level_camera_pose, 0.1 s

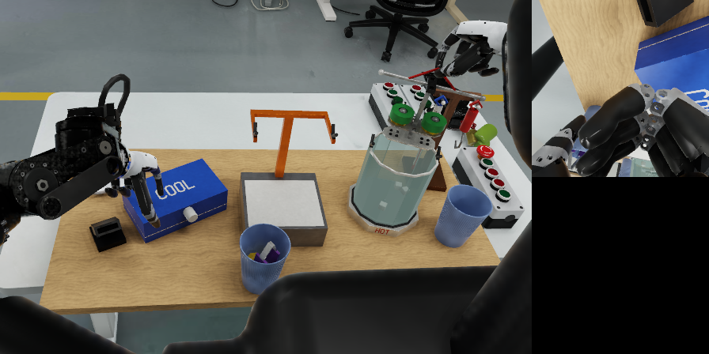R 312 397 669, -72 67 17, 18 -6 98, 0, tips -46 135 174, -52 163 194, -54 128 145, -73 134 134, -93 140 125. L -116 615 535, 52 85 -12, -8 19 98, 75, tips 33 92 188, 34 196 197, 41 122 149, 63 127 142, 84 130 134. Camera 742, 7 70 71, 99 -10 0
R578599417428567517518494598000t500500500i500500500m500500500r500500500l500500500 L471654384552585488492519598075t500500500i500500500m500500500r500500500l500500500

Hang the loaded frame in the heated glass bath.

R578599417427566515515494599000 L471654384552585488492519598079t500501500i500499500
